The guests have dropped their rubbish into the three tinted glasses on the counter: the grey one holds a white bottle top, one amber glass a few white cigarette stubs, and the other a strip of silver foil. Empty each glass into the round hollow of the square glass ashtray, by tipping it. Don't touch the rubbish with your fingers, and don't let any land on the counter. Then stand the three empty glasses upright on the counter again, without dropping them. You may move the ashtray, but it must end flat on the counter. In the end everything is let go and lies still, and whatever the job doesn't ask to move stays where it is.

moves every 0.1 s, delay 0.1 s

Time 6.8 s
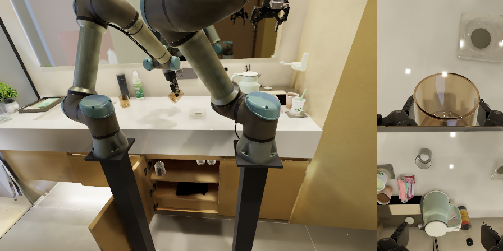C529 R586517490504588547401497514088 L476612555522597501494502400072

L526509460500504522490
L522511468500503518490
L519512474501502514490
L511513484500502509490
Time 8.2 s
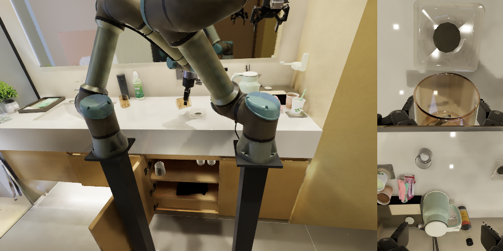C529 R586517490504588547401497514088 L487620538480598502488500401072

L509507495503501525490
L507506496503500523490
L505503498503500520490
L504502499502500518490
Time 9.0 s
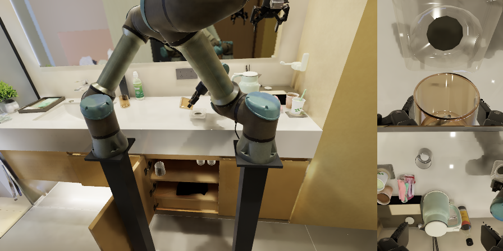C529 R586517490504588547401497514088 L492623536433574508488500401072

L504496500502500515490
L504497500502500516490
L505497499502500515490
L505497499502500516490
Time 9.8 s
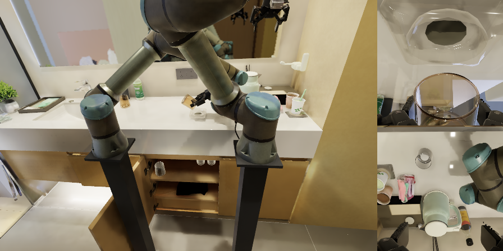C529 R586517490504588547401497514088 L495621536411545511488500401072

L505499499501500514490
L505499499501500512490
L502499499501500507490
L501500500501500503490
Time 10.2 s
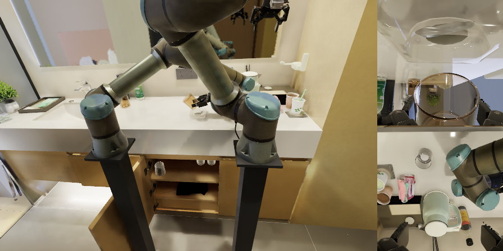C529 R586517490504588547401497514088 L497620535405528512488500401072

hold
hold
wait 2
L499493501499500496490
L498487502500500493490
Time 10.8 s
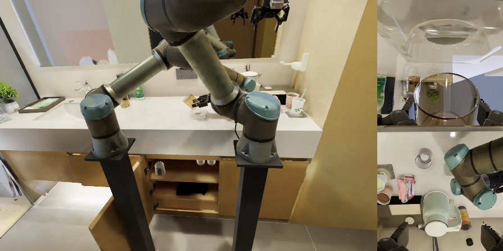C529 R586517490504588547401497514088 L497620535405528512488500401072

L493478508500499486490
L489475513500499482490
L482476521500499475490
L480479525500499473490
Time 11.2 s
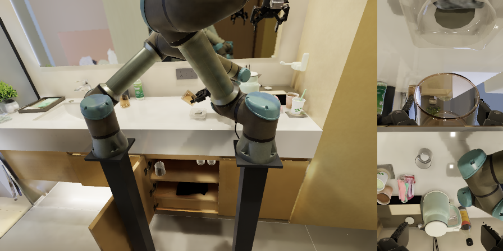C529 R586517490504588547401497514088 L494613538411545511489502401072

L477484528500498471490
L478487527500498472490
L477491527501498471490
L478493527501498471490
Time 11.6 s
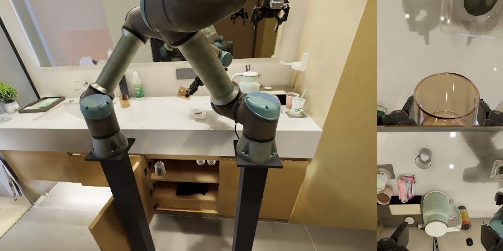C529 R586517490504588547401497514088 L486608549436576510492506400072

L478495527500498471490
L479496526500499471490
L479497526500499471490
L479497526501499471490
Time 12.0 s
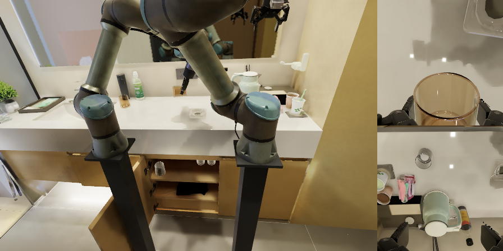C529 R586517490504588547401497514088 L479607558463592509496508400072

L480499526500498472490
L480499526500498472490
L480501526500498471490
L479501526501499471490
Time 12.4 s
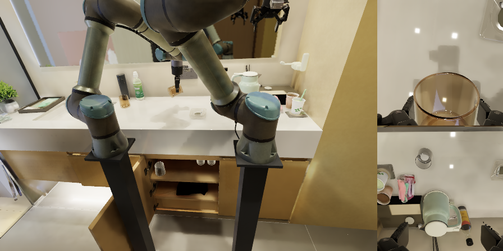C529 R586517490504588547401497514088 L472607567498600508501508400072

L479502525501499471490
L479504525500499472490
L479506526500498471490
L479507526500498472490
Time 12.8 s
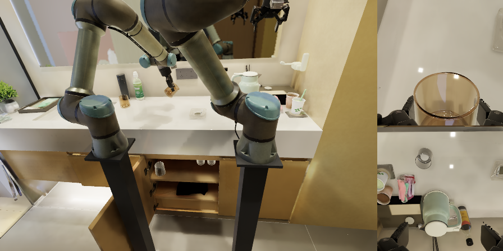C529 R586517490504588547401497514088 L465607576533594509506507400072

L479508527500498471490
L478509527500499472490
L478513528501499471490
L478516527501498472490
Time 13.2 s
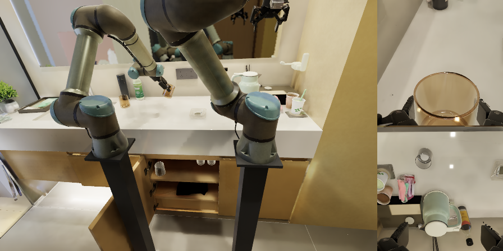C529 R586517490504588547401497514088 L457611586564576510510504401072

L480521523500498474490
L483522519500498477490
L489523513500499481490
L493521508500499485490
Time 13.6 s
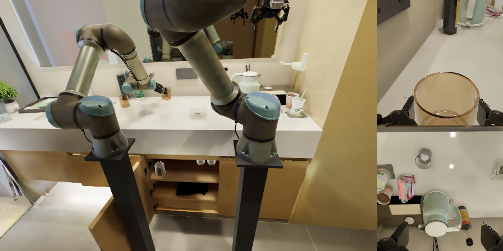C529 R586517490504588547401497514088 L451618594585552511513501401072

L497519503500500491490
L498516501501500496490
L499511500
L498507501
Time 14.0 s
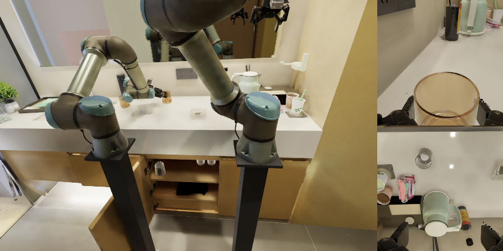C529 R586517490504588547401497514088 L450625595590542512513500401072

L498503501
L498501501
L499500500500500500516
L499501500500500500516
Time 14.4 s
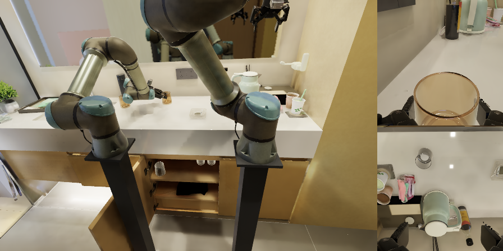C529 R586517490504588547401497514088 L450626596590542512513500401072

L499501500500500500516
L499500500500500500512
hold
hold
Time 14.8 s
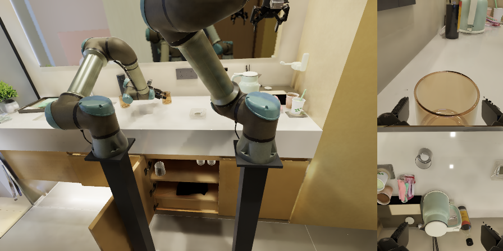C529 R586517490504588547401497514088 L449627596590542512513500401088

hold
L498491500
L495483499
L489467498
L485458498
L471452496
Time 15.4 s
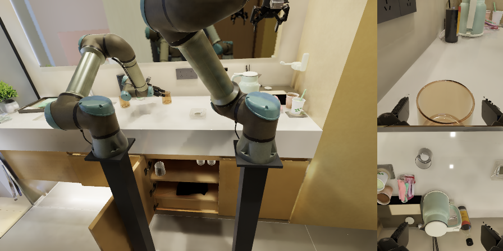C529 R586517490504588547401497514088 L446617595590542512513500401088

L459455494
L444466491
L438476491
L433486490500498500500
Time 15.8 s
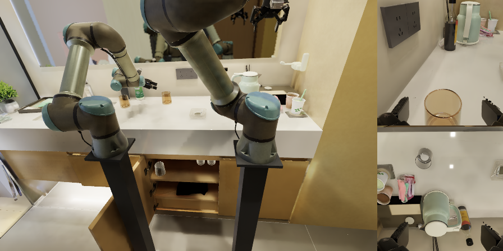C529 R586517490504588547401497514088 L431605593590542512513500401088

L433488491500496501500
L433492491499494502500
L432495491499494502500
L432499490499494502500
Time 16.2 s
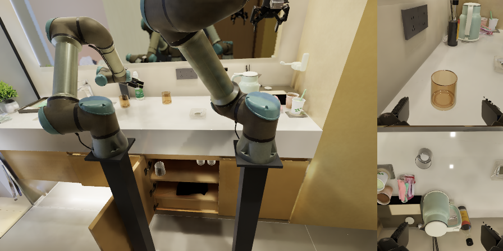C529 R586517490504588547401497514088 L407601590589544516518499402088

L432499491500493502500
L432502492500493503500
L431503492500492503500
L432507493499493503500
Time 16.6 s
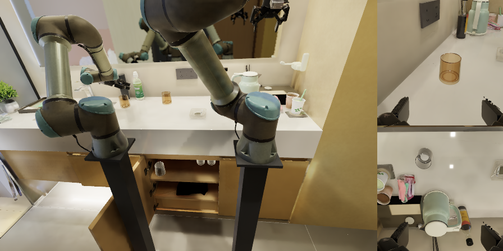C529 R586517490504588547401497514088 L382601587586546523527499404088

L432511492499492502500
L440517494499494502500
L447520495500495502500
L465524499499497502500
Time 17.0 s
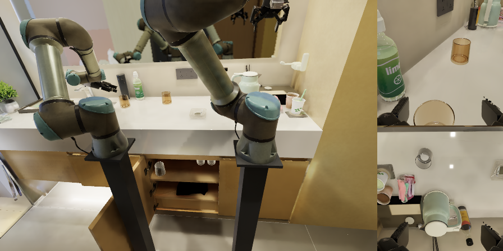C529 R586517490504588547401497514088 L359605584582549530535500406088

L477525501499497501500
L493521503
L500516503
L503508502
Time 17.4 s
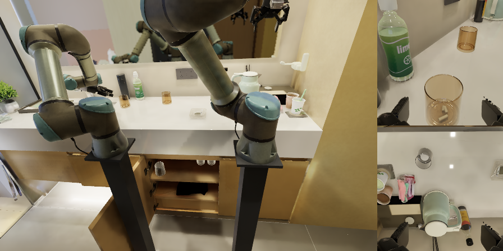C529 R586517490504588547401497514088 L351612585580550533538499407088

L503504501
L501502500
L501502500
hold
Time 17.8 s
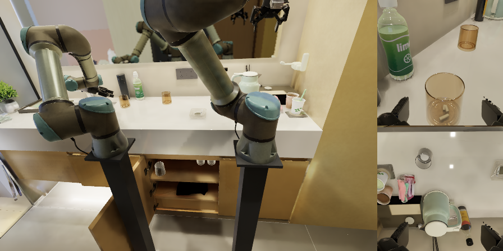C529 R586517490504588547401497514088 L351614585580550533538499408088

hold
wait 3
L505504501
L511508503
L519514504
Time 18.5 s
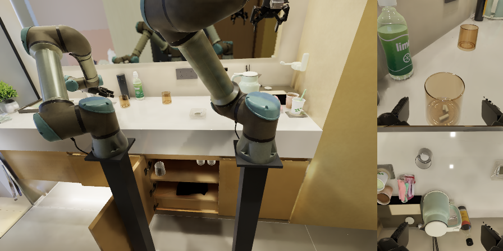C529 R586517490504588547401497514088 L352615585580550533538499407088

L523518505
L525521507
L524522509
L520519508
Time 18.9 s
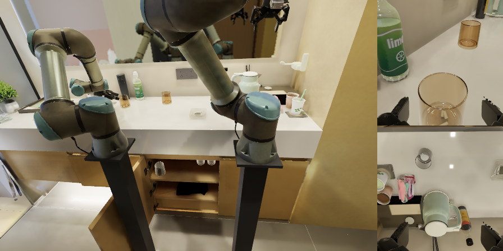C529 R586517490504588547401497514088 L360621588580550533538499407088

L517515506
L512510504
L509508503
L504505502500499500460
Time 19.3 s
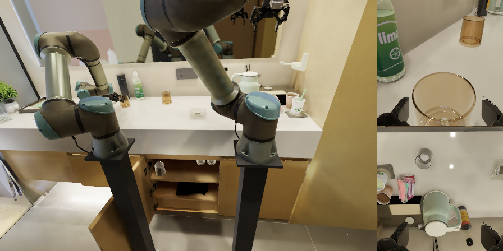C529 R586517490504588547401497514088 L366626590580550532538499407088

L502503501500499500460
L500501500500499500460
L501501499500500500460
L500501499500500500460
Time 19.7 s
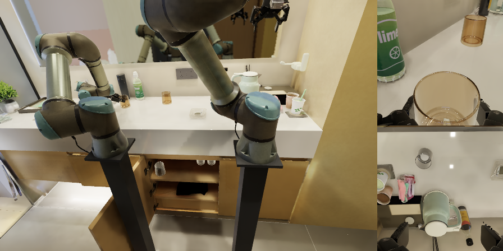C529 R586517490504588547401497514088 L367627590580550533539500408072

L500501499500500500460
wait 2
L500493499
L500485499
L510472495500500501490
L520465492500501502490
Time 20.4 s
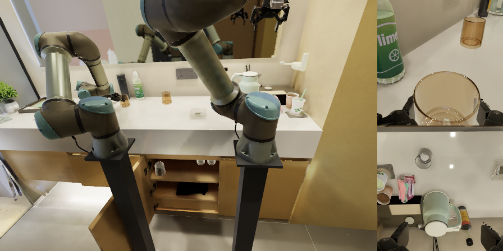C529 R586517490504588547401497514088 L368623590580550533539499408072

L540466484499503508490
L551471479499505512490
L561479474498506516490
L561483474498506517490
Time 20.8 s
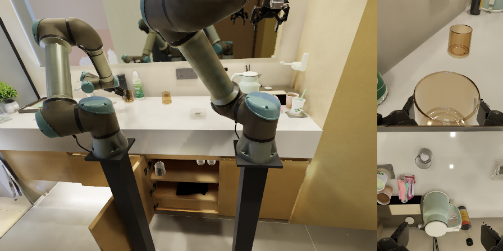C529 R586517490504588547401497514088 L385613582575560528534502406072

L562488473498506519490
L562490473498506519490
L562493473498507519490
L563494473498507520490
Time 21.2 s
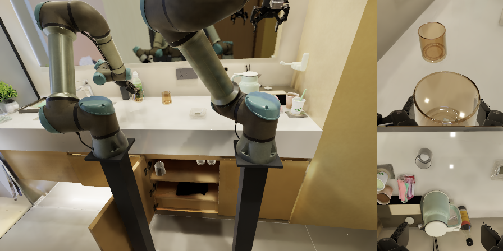C529 R586517490504588547401497514088 L408610572560577520525506403072

L563495473498508521490
L563496473498508521490
L562498473497508521490
L562499472497507521490
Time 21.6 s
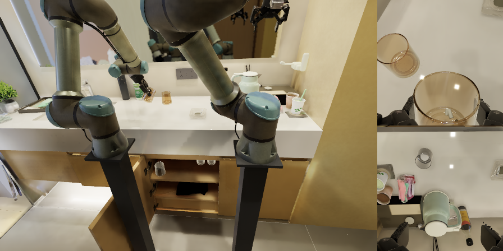C529 R586517490504588547401497514088 L428609563542590513514508401072

L563500472497507521490
L563501473498507521490
L563503473498507520490
L563503474498507519490
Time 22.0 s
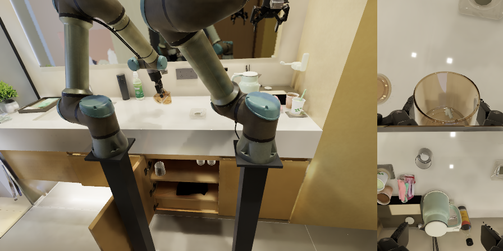C529 R586517490504588547401497514088 L451610553517598507503506400072

L563505473498507518490
L562508474498507518490
L556510476498506516490
L551511479498505514490
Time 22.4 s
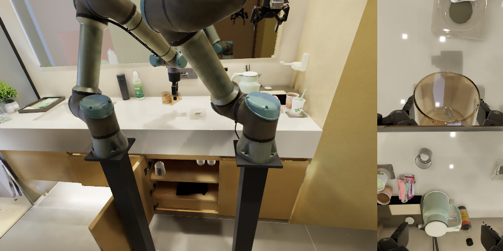C529 R586517490504588547401497514088 L476613542491600503492503400072

L538512484499503510490
L531513487499502507490
L517512493499501504490
L512511496499501503490
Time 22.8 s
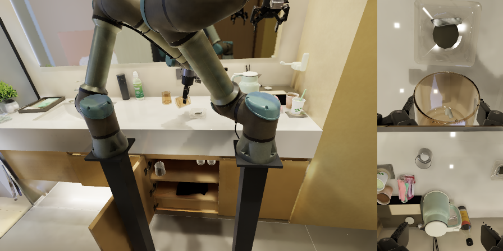C529 R586517490504588547401497514088 L487617537482598502488500401072

L504506499
L502502500
hold
hold
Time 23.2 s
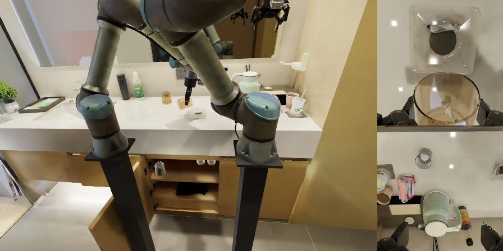C529 R586517490504588547401497514088 L489619536480598502488499401072

L500501501501500505490
L501504501502500510490
L502507500503500518490
L502509500503500522490
L503507500503500524490
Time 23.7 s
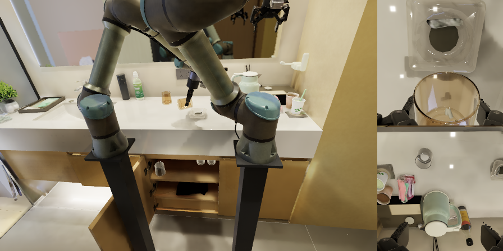C529 R586517490504588547401497514088 L489621536465594504488500401072

L504506500503500523490
L504503500503500519490
L504502500502500517490
L504500500502500514490
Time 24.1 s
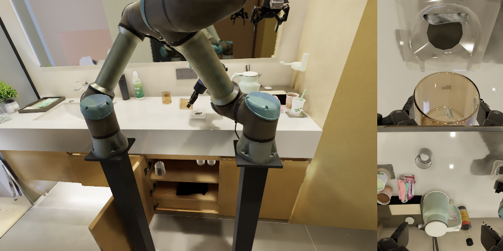C529 R586517490504588547401497514088 L490623536441580507488500401072

L505499500502500514490
L504497500502500514490
L504496500502500514490
L504496499502500514490
